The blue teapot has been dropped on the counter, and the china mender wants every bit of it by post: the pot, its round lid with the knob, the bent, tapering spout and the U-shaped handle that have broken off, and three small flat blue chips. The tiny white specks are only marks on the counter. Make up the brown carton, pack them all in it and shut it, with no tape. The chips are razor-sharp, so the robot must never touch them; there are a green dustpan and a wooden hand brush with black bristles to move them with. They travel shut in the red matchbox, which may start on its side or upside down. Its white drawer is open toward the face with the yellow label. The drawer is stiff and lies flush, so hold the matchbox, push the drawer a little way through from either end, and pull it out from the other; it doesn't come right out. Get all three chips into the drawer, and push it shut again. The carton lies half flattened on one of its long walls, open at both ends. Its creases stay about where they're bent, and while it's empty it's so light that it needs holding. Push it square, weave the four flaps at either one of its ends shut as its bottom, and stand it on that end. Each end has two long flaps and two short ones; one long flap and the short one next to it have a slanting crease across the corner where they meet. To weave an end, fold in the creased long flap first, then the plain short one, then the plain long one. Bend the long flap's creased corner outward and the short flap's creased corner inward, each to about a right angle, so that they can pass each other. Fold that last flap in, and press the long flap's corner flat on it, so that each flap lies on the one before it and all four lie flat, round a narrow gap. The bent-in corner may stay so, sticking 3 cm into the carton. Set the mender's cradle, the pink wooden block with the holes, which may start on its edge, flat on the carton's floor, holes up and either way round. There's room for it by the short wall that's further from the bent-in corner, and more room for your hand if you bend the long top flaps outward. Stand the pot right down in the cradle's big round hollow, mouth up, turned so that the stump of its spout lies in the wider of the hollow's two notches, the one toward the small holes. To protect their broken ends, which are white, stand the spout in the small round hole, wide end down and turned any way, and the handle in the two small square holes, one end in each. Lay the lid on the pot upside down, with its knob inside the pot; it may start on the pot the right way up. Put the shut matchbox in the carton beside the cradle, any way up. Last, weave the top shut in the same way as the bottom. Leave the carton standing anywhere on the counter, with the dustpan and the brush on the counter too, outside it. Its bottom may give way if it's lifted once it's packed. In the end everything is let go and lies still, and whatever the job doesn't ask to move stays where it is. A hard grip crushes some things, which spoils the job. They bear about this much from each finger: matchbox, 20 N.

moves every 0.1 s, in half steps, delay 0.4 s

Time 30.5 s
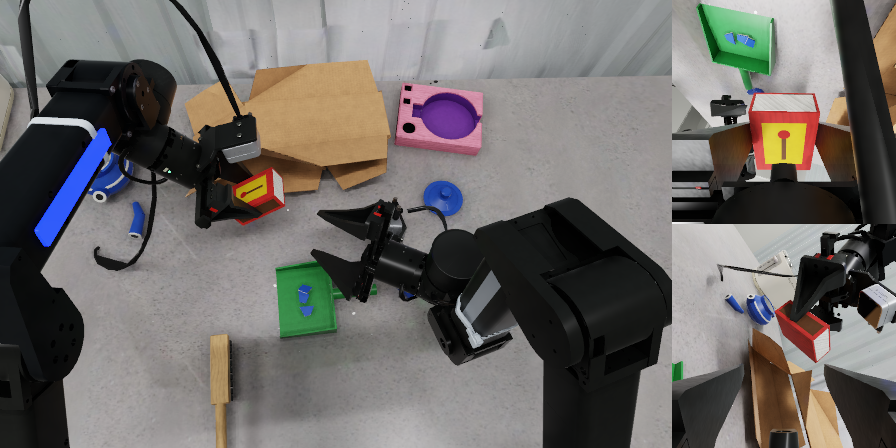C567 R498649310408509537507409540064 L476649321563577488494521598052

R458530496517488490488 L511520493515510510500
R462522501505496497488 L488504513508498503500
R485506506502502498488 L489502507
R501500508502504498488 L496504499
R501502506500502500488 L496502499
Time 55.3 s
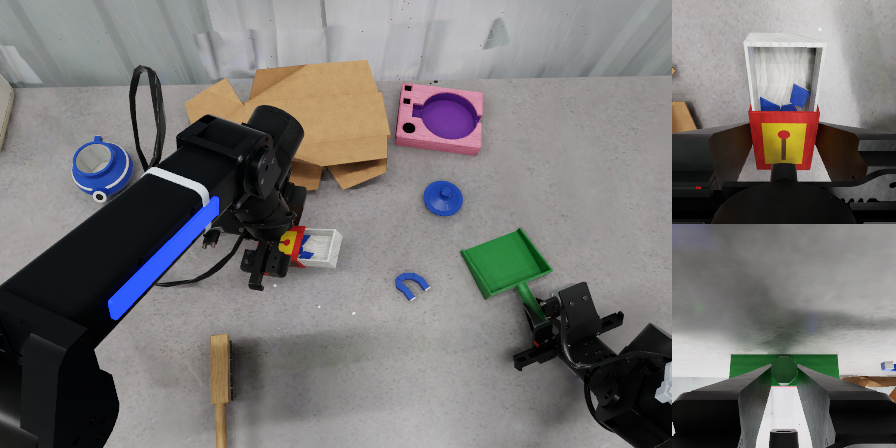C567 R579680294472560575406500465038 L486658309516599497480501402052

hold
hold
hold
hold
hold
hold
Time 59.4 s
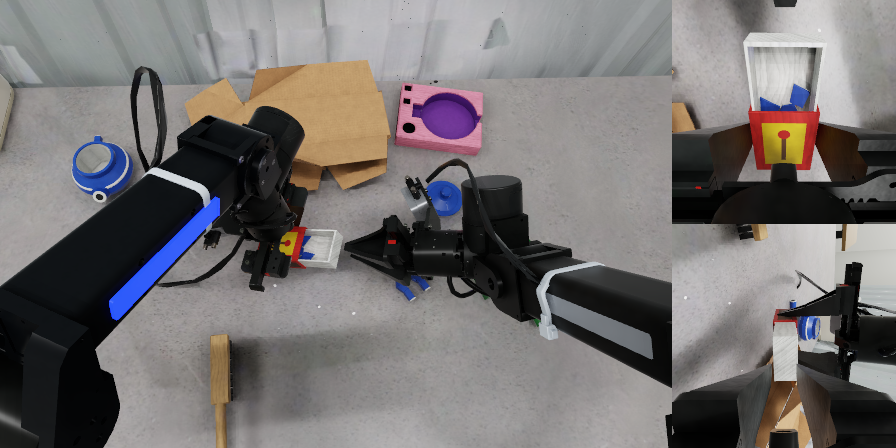C567 R504648304412543518458410511021 L486658309517599497480500402052

R468514512
R472512512
R476510511
R479508509
R487504506
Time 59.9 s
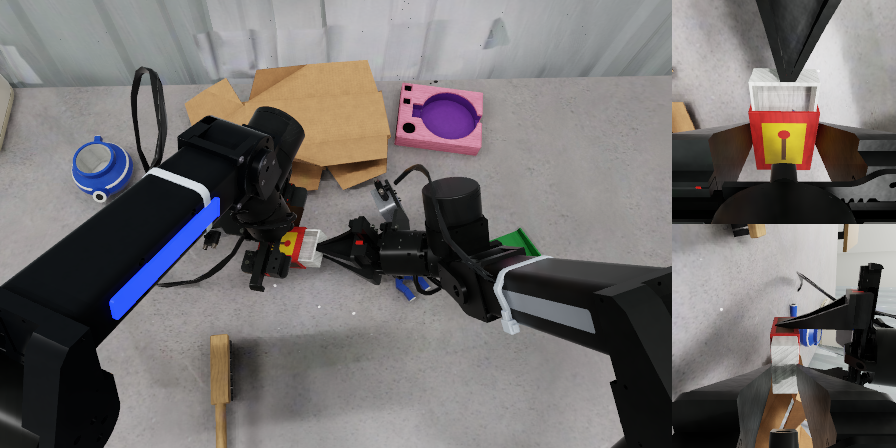C567 R496652306412543518458410510021 L486659309517599497480500402052

R495502505
hold
hold
hold
hold
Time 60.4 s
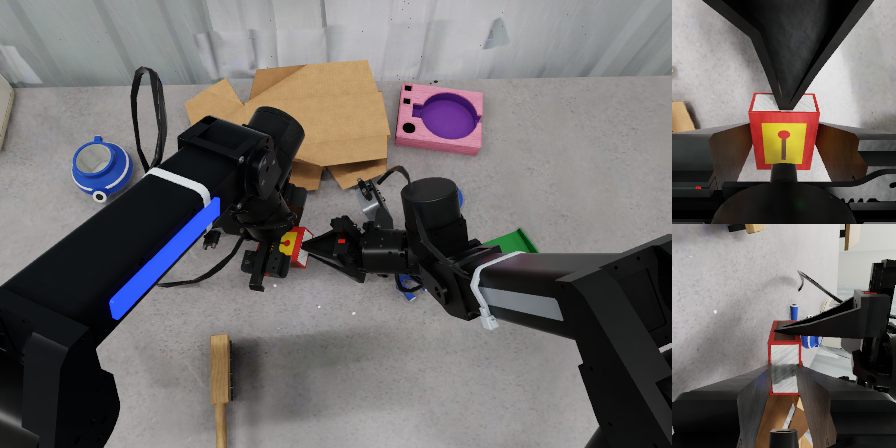C567 R492653307412543519458410510021 L486659309516599497480500402052

R527486498
R554474491
R566478505499510504500 L452514494497476510500
R560494520495518505500 L401528488495452522500
R554506548492540511508 L366536488494438531500
R549508567492556517508 L364534491496434532500
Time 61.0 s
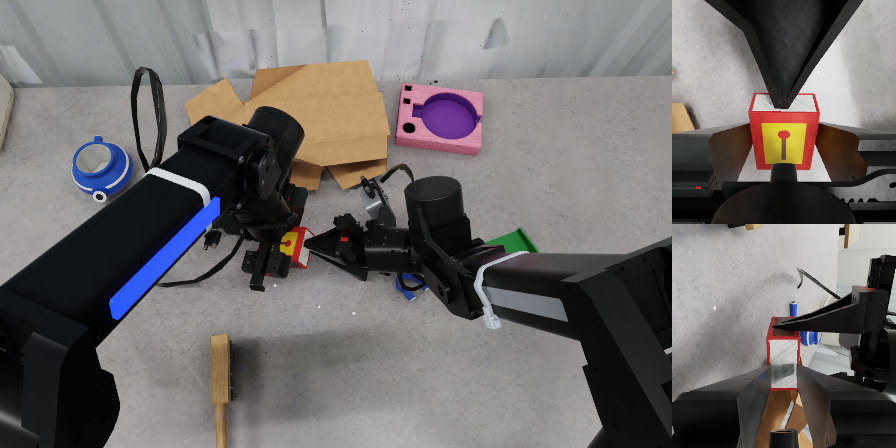C567 R496651308412542521459409509021 L487659309518598497480500402052

R551514584491568519506 L370532488494434531500
R554510594491572521500 L368532488494434531500
R548510589491572521500 L367534486494436531500
R542510580491570521500 L367536482492436531500
R513514581496544514500 L383536482492438531500
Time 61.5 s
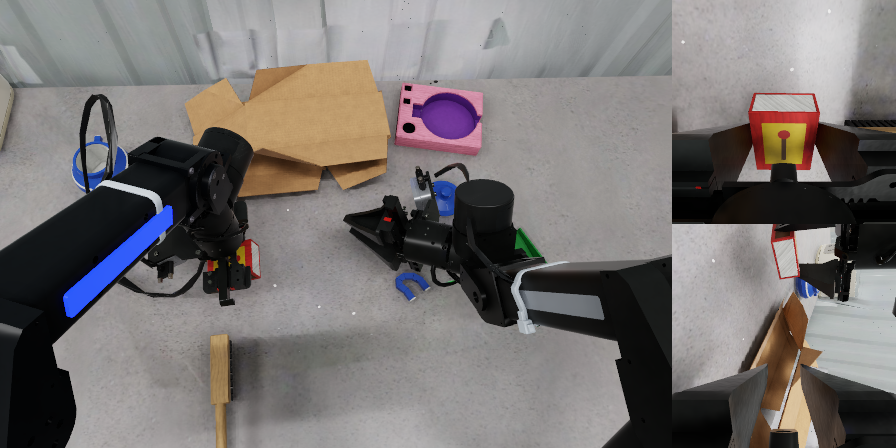C567 R509652320420537547472407525029 L461666305502600493523493403052

R491518583499518506500 L397534482492440531500
R489516549 L427546484493462521500
R496514514 L449556489496482512500
R501512496 L472548496499496506500
R501508496 L486534498
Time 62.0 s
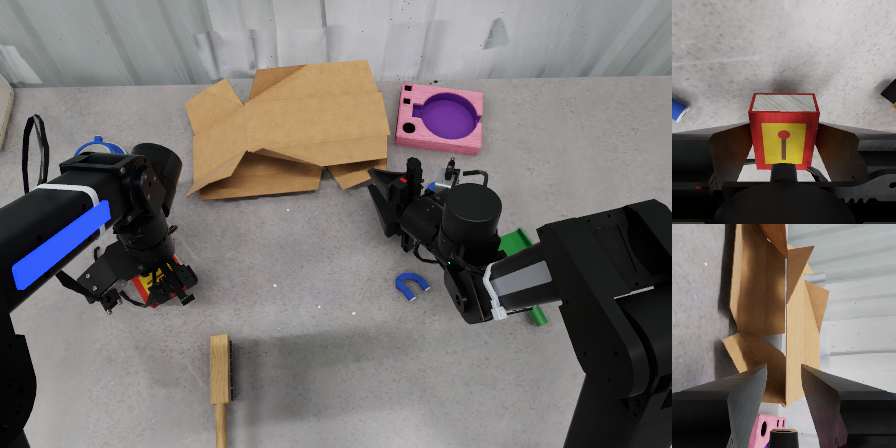C567 R514655341442531575495406535029 L434674302485598484567498426052

R501506496 L490514499
R501508496 L490506497
R501506496 L490504497497500504525
R500504498 L490504497497500504525
L493502495497502504516
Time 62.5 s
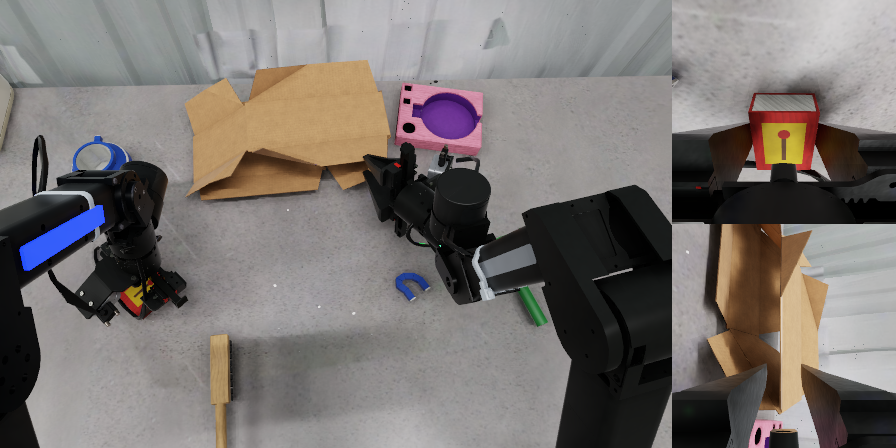C567 R514656343442532575495407536029 L429683301483597482573500432052

L492500497
L494500497
L496500497
L496500497
L498500498
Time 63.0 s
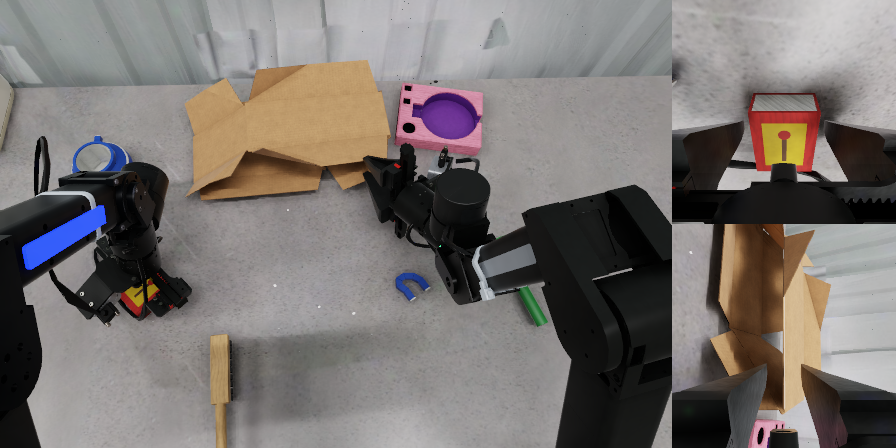C567 R514657343442532575495407536029 L429684301482597482573500432075

hold
hold
hold
hold
hold
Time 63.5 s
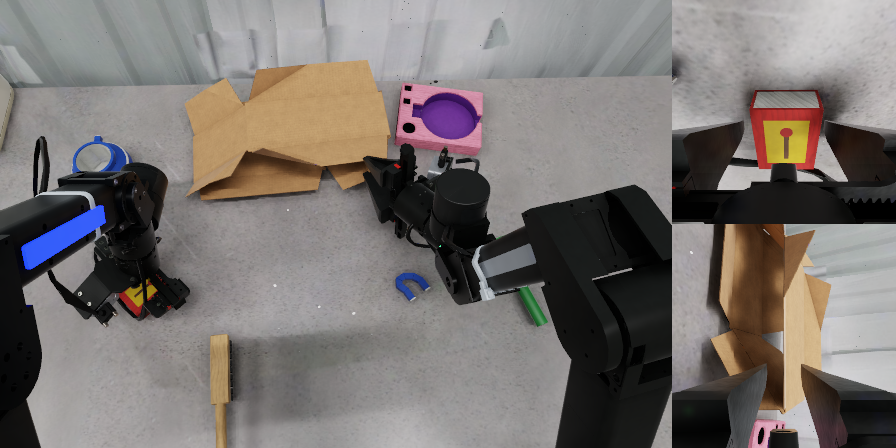C567 R514657343442532575495407537029 L428684300482596481573500431075

L504470503
L505440505
L507426519501504496500
L506432529501508494500
L507456523498530482494
L506470515496550469494
L506478517499564462488
L507478521503568460488
L509478525509568463488
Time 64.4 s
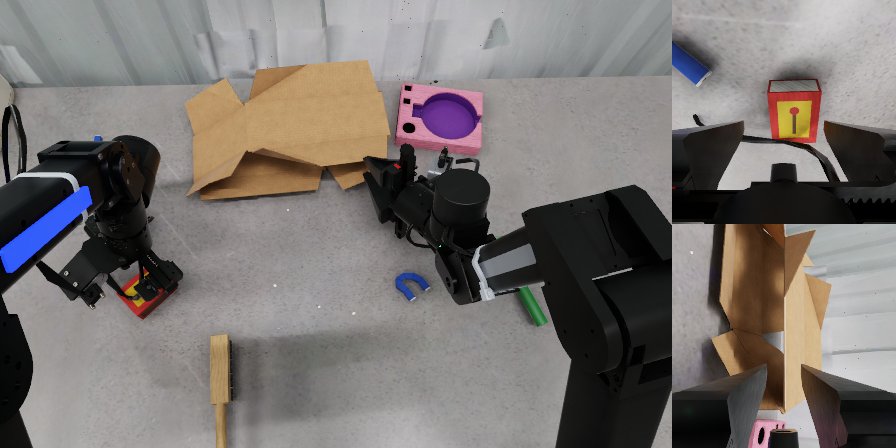C567 R514657343442532575495407537029 L429671305483597482567498426074

L510476528513568463488
L508476531517568466488
L508476533521570466488
L508478533524570469488
L508480533526568471488
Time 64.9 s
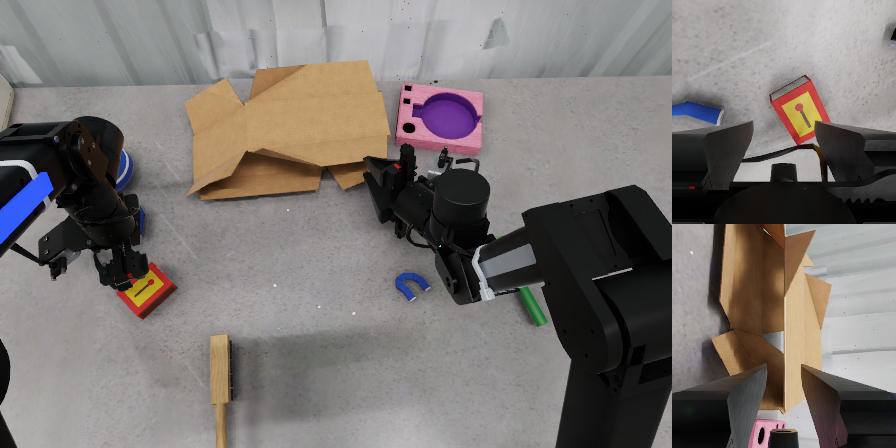C567 R514657343442532575495407537029 L429667309504599487522487403053

L508484533530568474488
L507486535534568474488
L507488537537568477488
L505488539541566479488
L507492539545566482488
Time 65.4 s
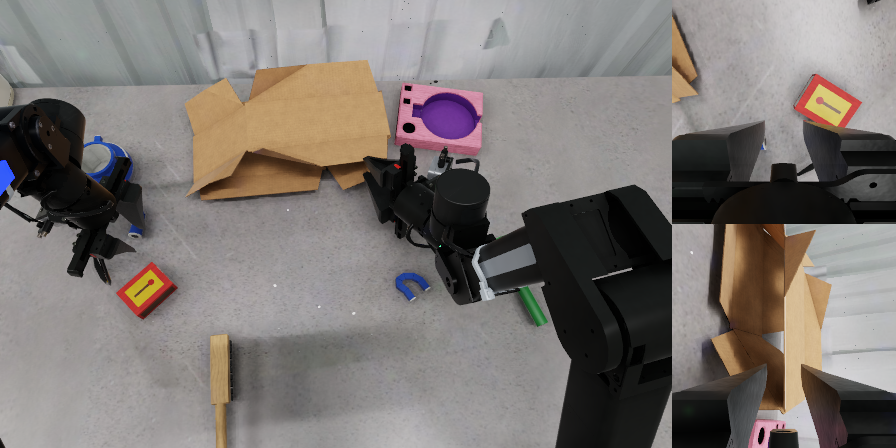C567 R514657343442532575495407537029 L430662315522597497469504405031

L506494541547564482490
L506496543549564484492
L506496543551562485494
L506498543554560487495
L506500541556560489500
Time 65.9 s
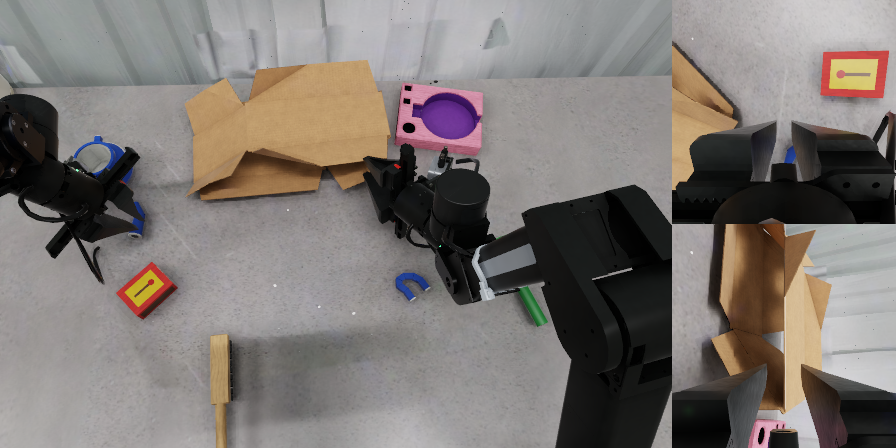C567 R514657343442532575495407537029 L430661321536593506434530431012

L506504541560560492500
L506506541560558492500
L506508541562556492504
L506508541563556495500
L506508541567554497500
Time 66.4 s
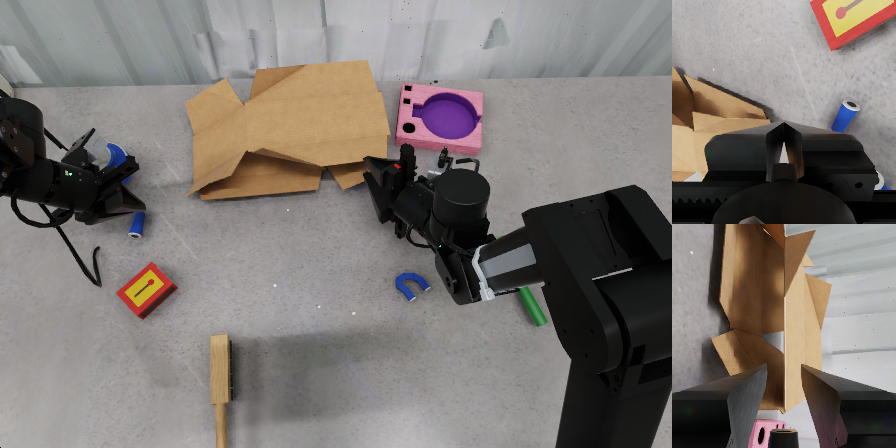C567 R514657343442532575495407537029 L430663328551584519416553488000

L506508541567552497500
L507506539569550497500
L507506537569550499500
L507502537572548502500
L509502536572546502500
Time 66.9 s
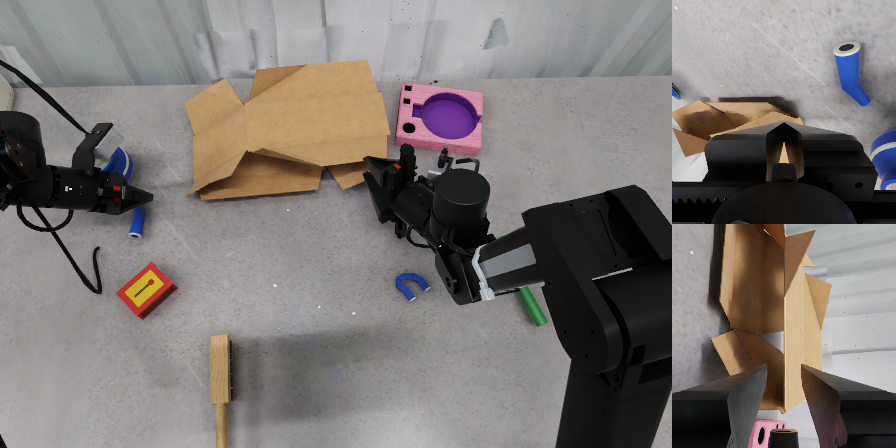C567 R514657343442532575495407537029 L430668334562573529424548543000

L510502534572544502500
L508500529572542504500
L510500530572538504500
L512500532570536504500
L534516543546522500500
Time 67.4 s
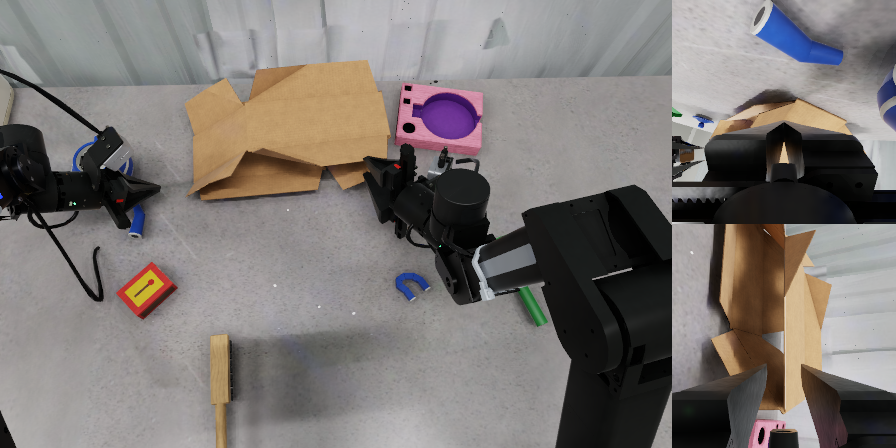C567 R514657343442532575495407537029 L431672340572559537446515583000

L555528552525512497500
L549516539511506495500
L524500519505502495500
L497490508
L493490507505498497500
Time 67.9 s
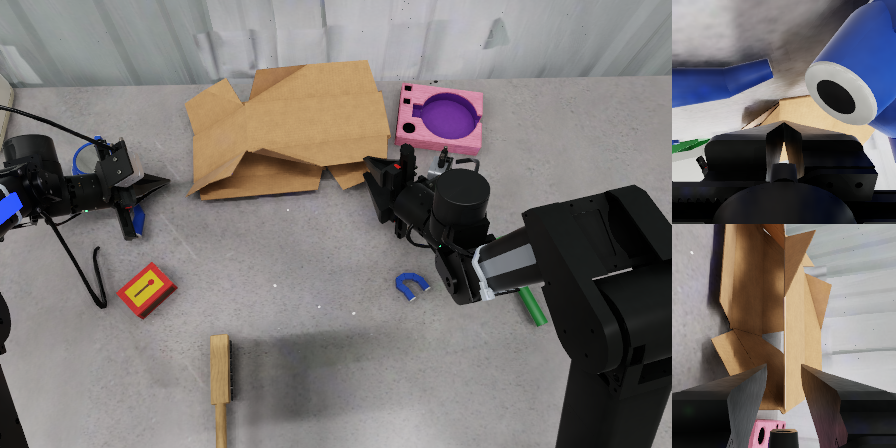C567 R514657343442532575495407537029 L435679348577548542464479591000

L499490504
L505492505
L506492503
L504492501
L502494500
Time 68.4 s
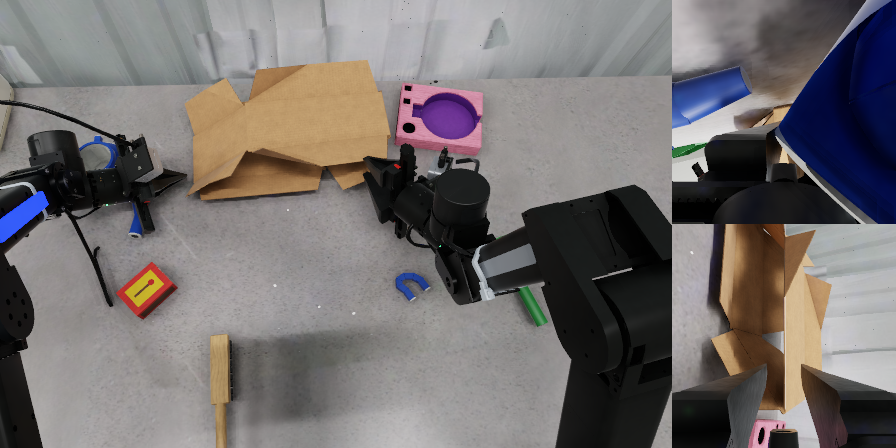C567 R514657343442532575495407537029 L437680350577548542464478591000

L502496500
hold
hold
hold
R485508518 L509504505500500500490
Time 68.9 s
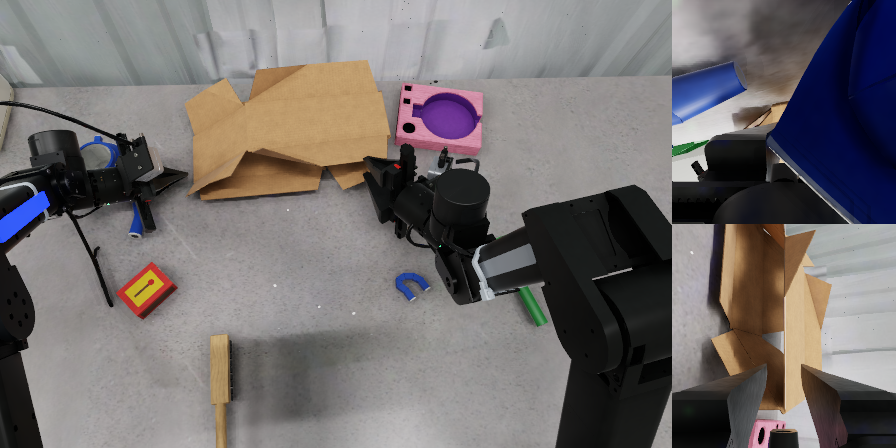C567 R514657343442532575495407537029 L438679350578546542464478591000

R469516538 L519508511
R464516543 L524514513
R470514540 L526520514
R486508526 L513518508
R496502512 L501512506
R501498504502502500470 L495510503
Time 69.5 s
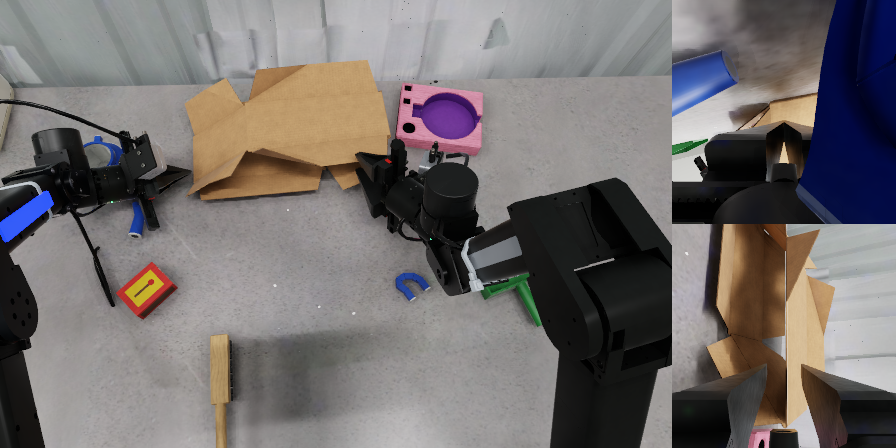C567 R509659347441532574495407537029 L441679352579545542465477591000

R501498504502502500470 L496512501
R499496506502502500483 L496512501
R501498504 L496512501
L496510499
L496508499
